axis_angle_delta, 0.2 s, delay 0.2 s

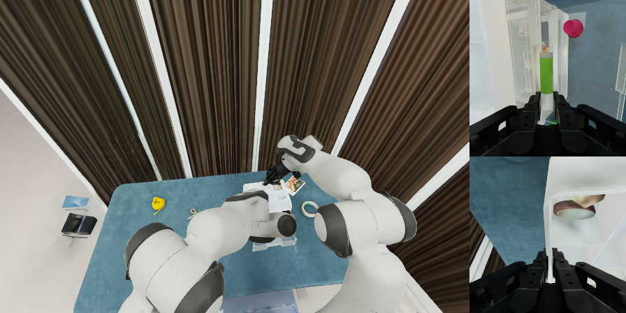R 592 -79 241, -6 62 -78, -99 -13 -2, 5. L 404 -59 170, 47 10 -87, -87 -10 -48, 15. Camera -70 67 1103, 70 1 -71, -1 -100 -2

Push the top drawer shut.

right position: -0.5 0.0 -0.8; rotation: -0.60 0.79 0.11 1.0; gripper: 0.0
left position: -3.4 1.8 -3.7; rotation: -0.30 0.95 0.03 14.0; gripper: 0.0
